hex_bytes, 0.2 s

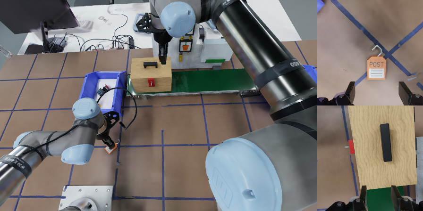R -5 514 468, 1 100 0, 10 0 100, 39. L -299 713 140, -14 98 -14, 71 0 -70, 68. Camera 814, -5 91 41, 100 6 0

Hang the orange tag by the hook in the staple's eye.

5427857847FD80690A8BD8027FD81E8068057FF3AE
